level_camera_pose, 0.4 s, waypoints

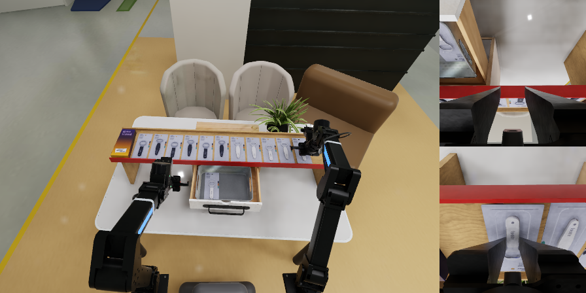R 429 847 663, 1 92 38, -100 0 3, 18. L -182 817 481, 1 77 64, -100 -1 2, 31. Camera 1095, 2 77 63, 100 -3 0
R607712416501592538400500503018 L454704370501577564400499502031

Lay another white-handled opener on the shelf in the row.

R607713416501592539400500502000 L455704370501577564400499503032
